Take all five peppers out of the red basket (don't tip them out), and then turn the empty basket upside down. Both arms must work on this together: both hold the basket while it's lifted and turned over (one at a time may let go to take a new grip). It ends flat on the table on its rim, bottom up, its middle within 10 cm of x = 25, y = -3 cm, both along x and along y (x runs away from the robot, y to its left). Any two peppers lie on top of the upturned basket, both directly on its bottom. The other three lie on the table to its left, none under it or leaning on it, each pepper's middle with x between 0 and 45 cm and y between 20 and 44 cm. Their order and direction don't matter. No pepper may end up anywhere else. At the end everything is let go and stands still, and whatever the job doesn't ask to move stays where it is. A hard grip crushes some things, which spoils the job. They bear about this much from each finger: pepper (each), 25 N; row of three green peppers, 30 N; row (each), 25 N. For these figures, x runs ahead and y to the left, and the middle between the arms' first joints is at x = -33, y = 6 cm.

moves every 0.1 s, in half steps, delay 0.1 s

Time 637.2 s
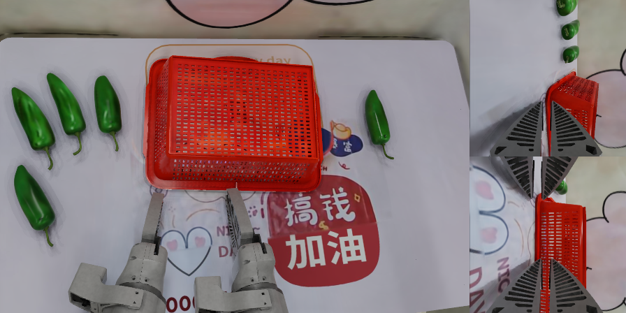C572 R531692281489540591497408540013e608638161 L500695279511551585504414551014e490631122

R498512489 L496500497
R504502503 Le490500500
Le490500500
hold
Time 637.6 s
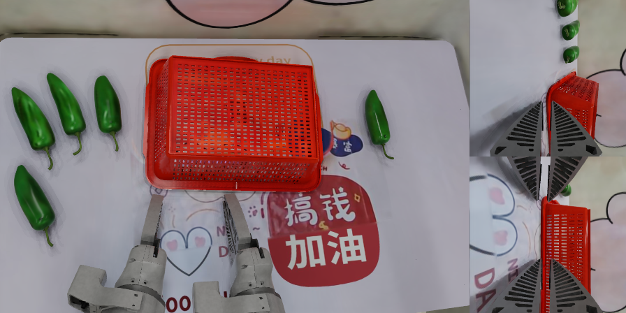C572 R531694278488542590497409542013e607638159 L499695279511551585505414551014e490630122

hold
hold
hold
hold
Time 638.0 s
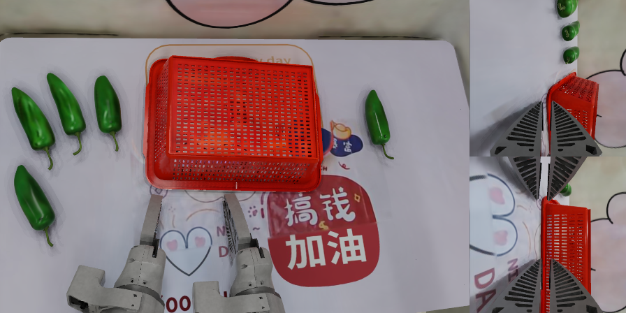C572 R531694278488542590497409542013e607638159 L499695279511551585505414551014e489630122

hold
R510472502491500503540 L484482497497508520540
R520442501483500505540 L468464494493516541540
R542410513477504514523e535496498 L462460508491520551525
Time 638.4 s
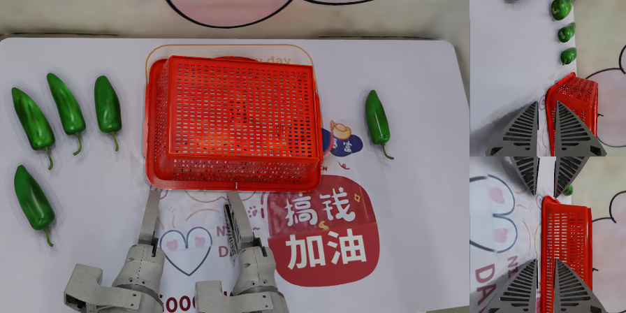C572 R532691278488547588497412547040e609638159 L497693278509553584514416552041e487630122

R561400521472508521505e526494490 L466464520491522553507
R582426518478518535500 L465466541493522554500
R599452527485526542500 L464468553493522554500
R614474532488532543500e520482457 L465472563492522556500
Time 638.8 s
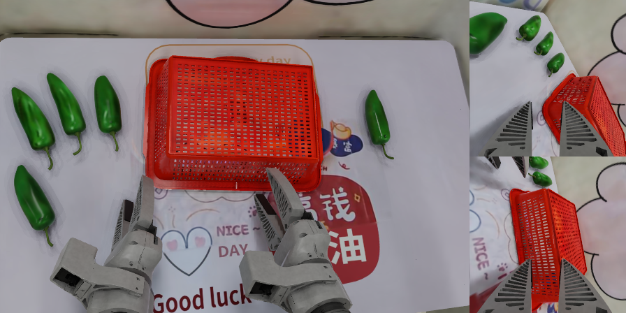C572 R543675282486557581514421559052e615637159 L491687281501560580546429553056e479632127

R614478534490534543500e492480440 L463472571492522556500
R604496522490534545500 L462476577492522556500e474520605
R603496526492536545500 L460478578492522556500e485516607
R605500528494536546500 L466482577493520554500
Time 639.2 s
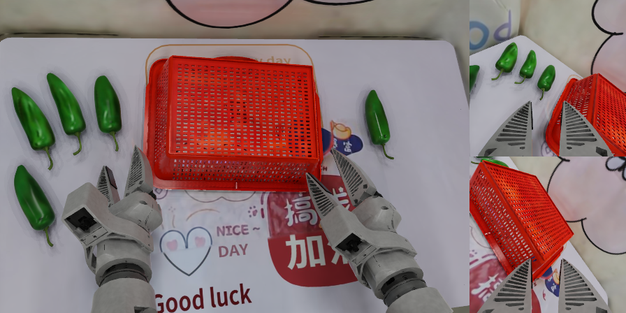C572 R571671292488559579556438555052e614634151 L484683295488564576580461545056e469637149

R604500534494536544500 L464484579493520554500
R599504538494536544500 L462500581493518552500
R596506543494536546500 L459512582493518552500e496492593
R590514552494538548500 L467518561496512536500e512498561
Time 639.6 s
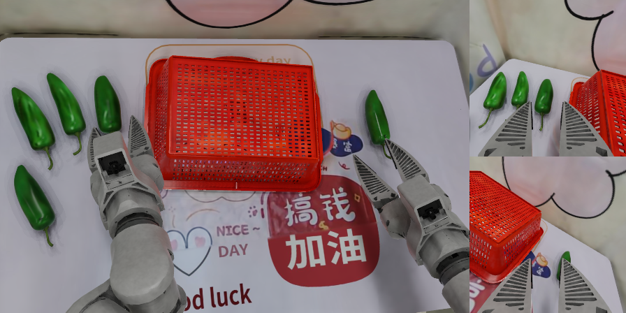C572 R595671300491560580584462538052e603635151 L478684310476561575594496534056e465636168

R583518559496538546500 L491522537497506518500
R547542569495530540500 L497512518499502508500
R513562577494522533500e465514593 L494500509
R496548560498512522500e486508567 L493496503
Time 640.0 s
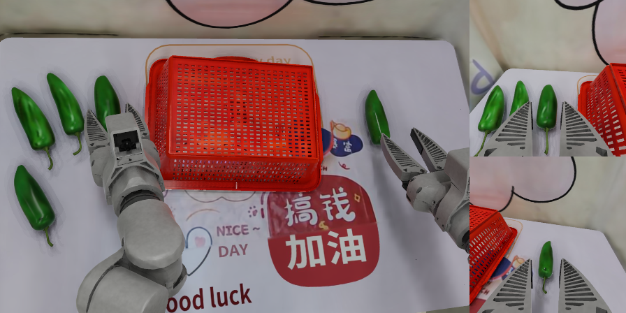C572 R610679312492561579598490518052e591638166 L477687316472559575595508529056e466636176

R497528538500506510500 L494498501e519508495
R497510520 L494498501e519508495
R498498512
R499494508
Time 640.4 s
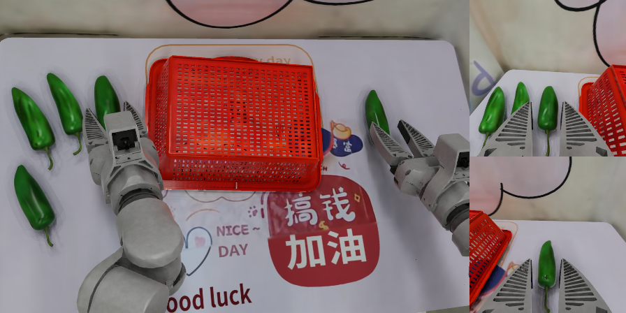C572 R610685318491561578599497514052e589639173 L476687317471559576595508529056e467636176

R499494506
R499494504
R499494504
R499496504
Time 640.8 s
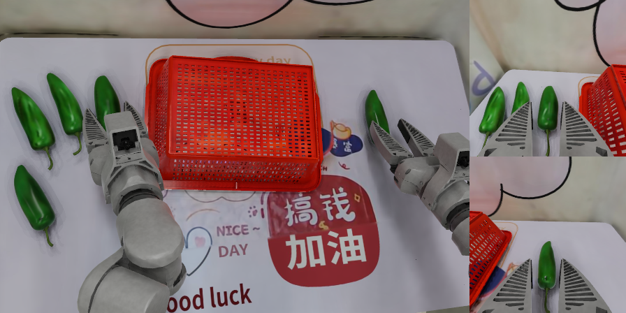C572 R610685318491561579599498514052e589639174 L476687317471559575595509529056e468637176

hold
hold
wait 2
R500506514 L497514504
R499512528500498502500 L495530507500502500500
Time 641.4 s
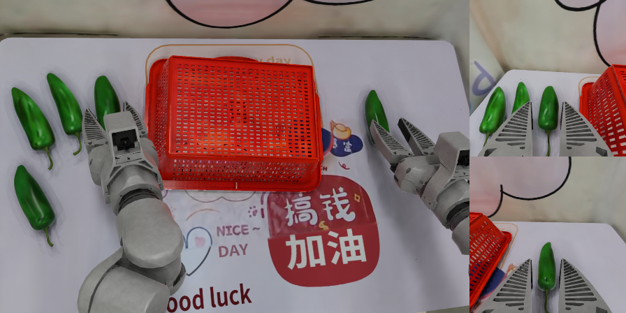C572 R610685319491561579599498513052e589639175 L476687317471559575595509530056e468637176

R496518532 L494536511
R497522530 L493534515
R496528522e513502517 L495526515
R499530518e514502511 L496518513
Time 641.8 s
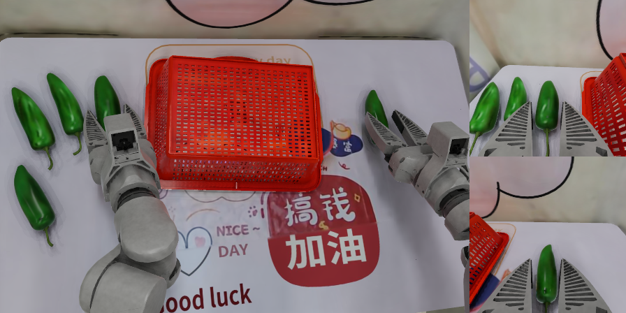C572 R609689325490561579599499514052e590640179 L475694319472559575595509529056e467636176

R498528512 L499508508
R492520509 L499500504
R493510505
R495504503
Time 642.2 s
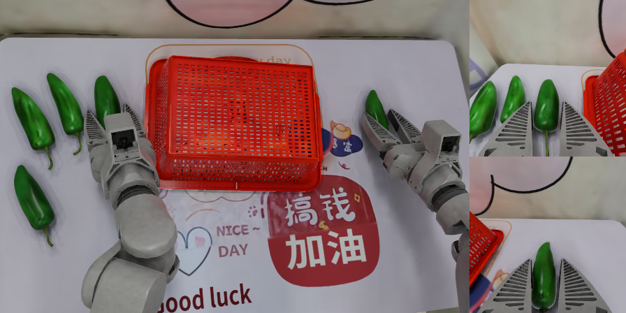C572 R610693327490561579599498514052e591640181 L475696320472559575595509529056e467636177

R496500501
R496500499
R496500499
R496502499
R496502499
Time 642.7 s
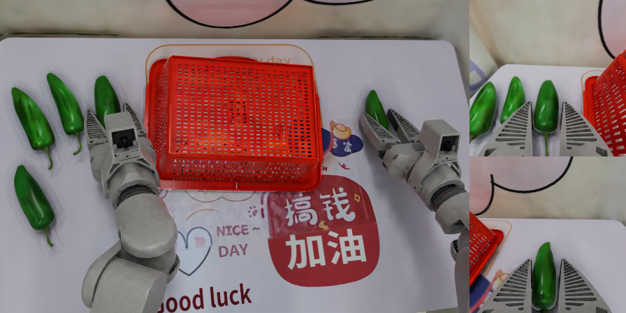C572 R609694327490561579599499514052e591640181 L475696320472559576595509529056e467636178

hold
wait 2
R500500500498498500495 L500500500500500500495
R500500500498498500495 L500500500500500500495
R498500500500500500495 L500500500500500500495
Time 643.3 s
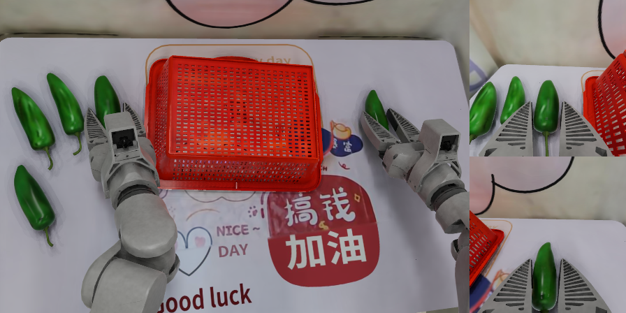C572 R609694327490561579599498514049e592640181 L475696320472559576595509529053e467636178

R498500500500500500495 L500500500500500500495
R500500500500500500495 L500500500500500500495
R502500500500500500495 L500500500500500500495
R502500500500500500495 L500500500500500500495
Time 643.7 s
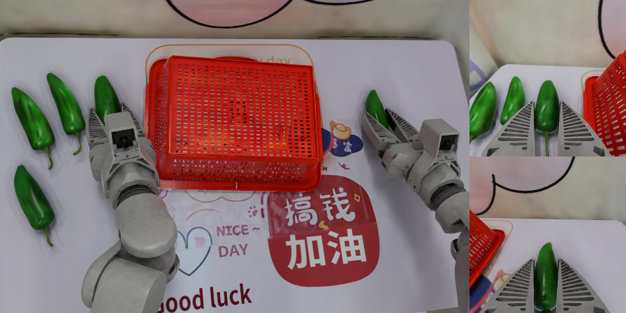C572 R609694327489561579599498515042e592640181 L475696320472559576595509529045e467636178

R502500498500500500495 L500500500500500500495
R502500500500500500495 L500500500500500500495
R500500500
hold
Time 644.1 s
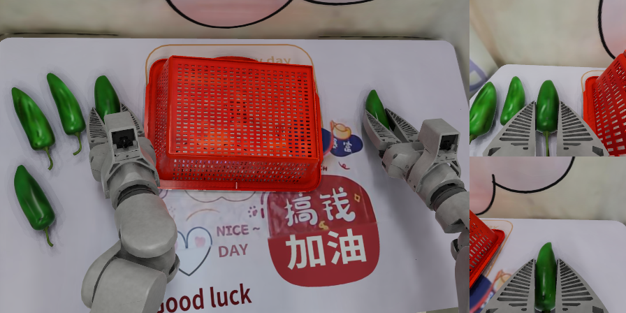C572 R609694327489561579599498515038e592640181 L475696320472559576595509529041e467636177

hold
R500476500504500501495 L501478496502500500495
R500452500506500501507 L503456492506500503507
R500420498510500502500 L505426485510500504500
R500400498514500502500 L506406477511500504500
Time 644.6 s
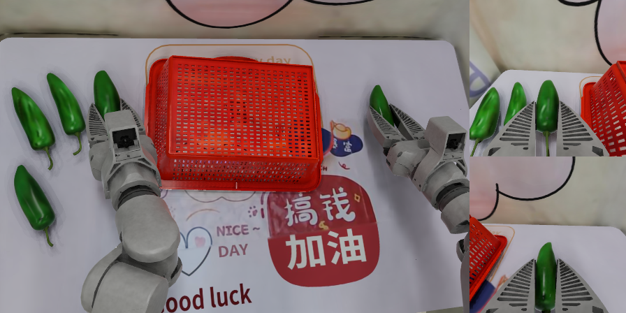C572 R609686328489558581599498515037e591640180 L475689320471556578595509529040e467636176

R471400493514500502500 L526402478513506504500
R441410488512500502500 L548408482513512504500e511508470
R413438485508500501500e476492461 L579434491508522503500e509506483
R401464483506500501500e477490459 L606460498504530501500
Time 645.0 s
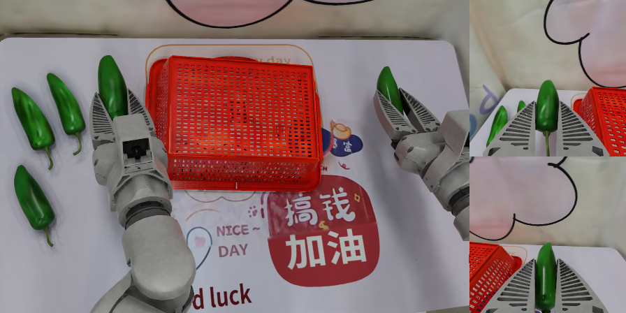C572 R600667327487550586599498516037e588639175 L482669317475547584597510524040e467637171

R392486479 L613480505502534500500
R392494479500498500500 L608490511502532500500
R392498481 L605498512498532500500
R394504481498500500500 L602502512494530501500
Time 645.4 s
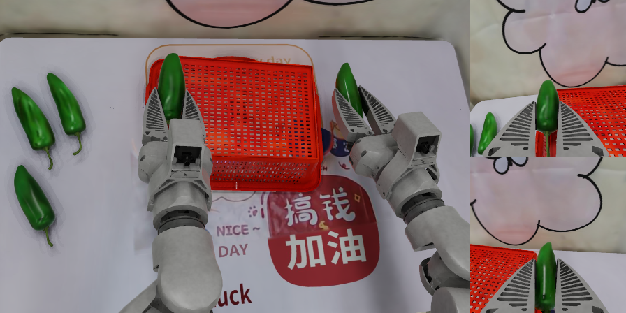C572 R576663323485548586598498518037e582637169 L506666318495546588600509501040e465636173

R439506489e506500491 L556502508496518501500e502496525
R445506490496500499500e512504502 L533506508494510501500
R467506494e510504504 L516508503494504501500e507498517
R438502493496498499500 L528508505490508500500
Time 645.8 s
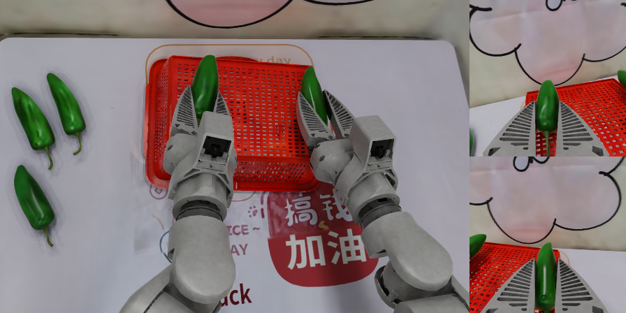C572 R561664321485550585598499518037e579636167 L517667319505550587599510489040e465635180

R442510494492500497500 L522516504484506499500
R444512496488498498500 L511518504482502501500
R477516502484500497500e485502548 L504508503490500500500
R493516505482502497500 L504498501
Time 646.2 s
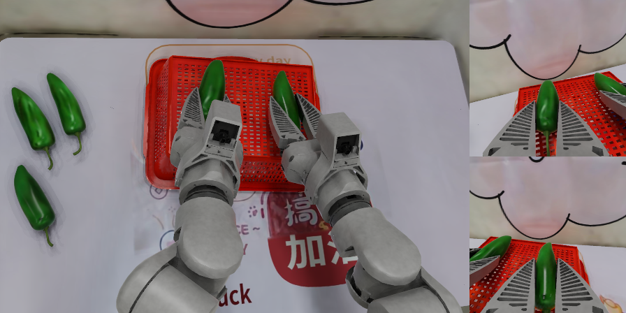C572 R550667319485556581598499520037e576635170 L520670320507558581598509485040e468634186

R503506507489502496500
R503498507 Le493496505
R505498505 Le491496505
R506500501
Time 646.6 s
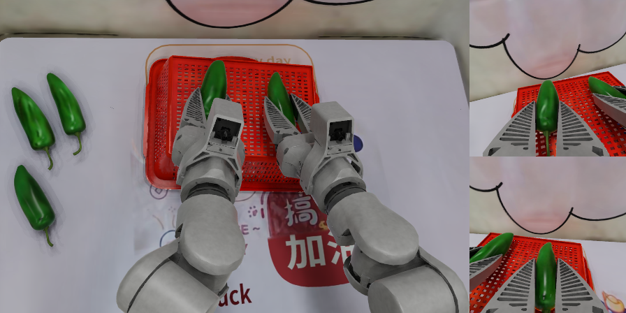C572 R549668320485561578598499520037e574635177 L520670319507559581598509485040e468634187

R506500501
R506500501
R504500501
hold
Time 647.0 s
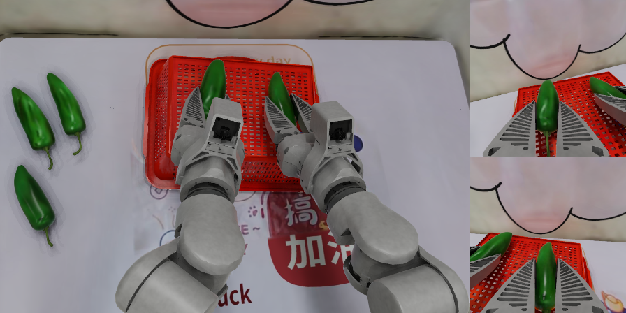C572 R549668320486562578598499519037e574635177 L520670320507559581598509485040e468634187

hold
hold
R502500500500500500516 L500502500500500500516
R500500500500500500516 L500500500500500500516
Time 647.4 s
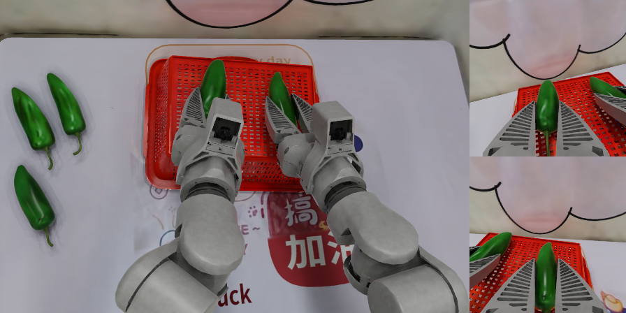C572 R550668320486562578598498519040e574635176 L520670320507559581598509485043e467634187

R502462500512498502510 L500462498510500500510
R504424499524498504500 L500426498521500498500
R535422474523492506500 L494422454521490498500
R570438449517486505500 L485438412516480501500
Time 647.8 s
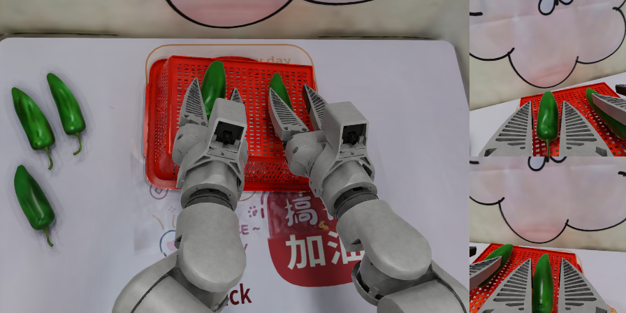C572 R552658320484553583598499520051e578636172 L520660319507551586599509487055e467634183

R592464437510484502500e606514437 L491466389510476500500e536526399
R587482434504482501500e604504441 L490484385504476499500e545522396
R560492449502486498500 L490494415500482498500
R531496465502490498500 L495498446500488498500
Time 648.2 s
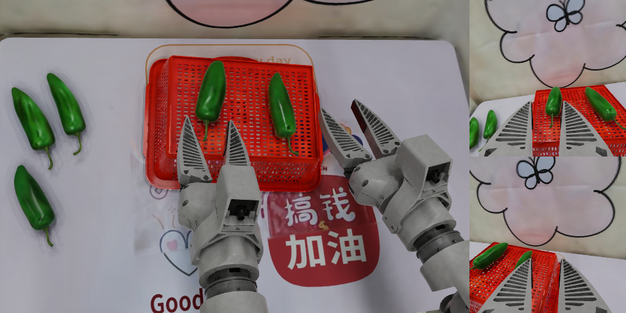C572 R570651309475547585596499529051e595638161 L517652299493545589599511503055e472639166

R507498481500494500500 L496500477
R497500491 L497500491e515502482
R490500496 L494498499e512502488
R490500496
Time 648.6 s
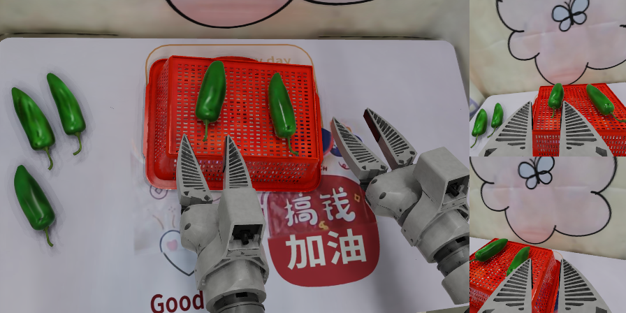C572 R574650306474547584595498531051e600637158 L517652294489544589599510507055e475640160

R492500497
R492500497
R492500497
R496500499
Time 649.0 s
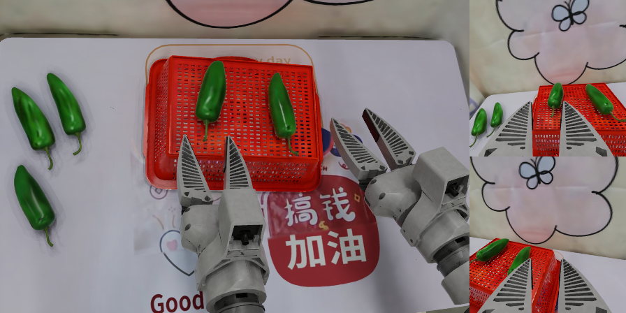C572 R573650306473547584595498531051e600637158 L517652294489544589599510507055e476640160

hold
hold
hold
hold
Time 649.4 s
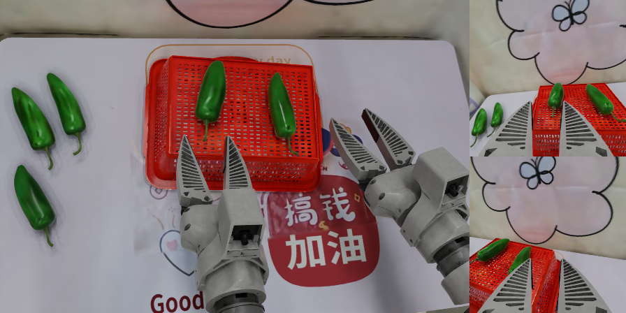C572 R573650306473547584595498532051e600637158 L517652294489544589599510507055e476640160

hold
hold
hold
hold
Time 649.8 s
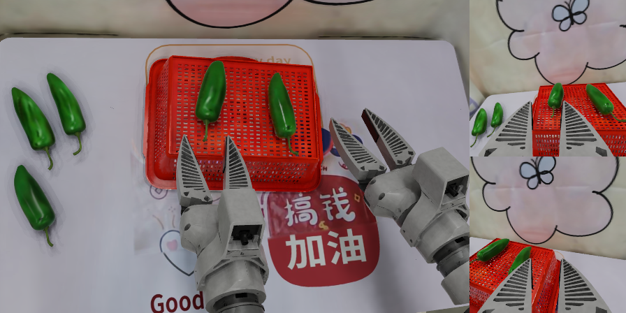C572 R573650306473547584595498532051e600637158 L517652294489544589599510507055e476640160

hold
hold
hold
hold
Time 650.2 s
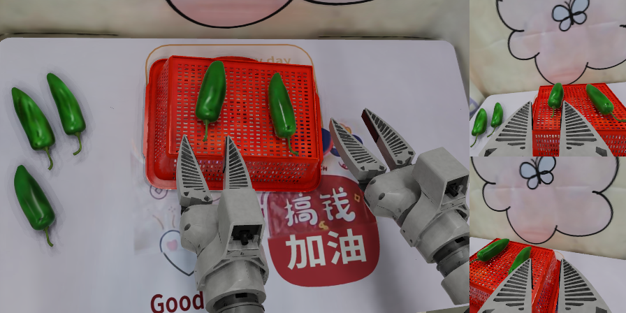C572 R573650306473547584595498532051e600637158 L517652294489544589599510507055e476640160

done
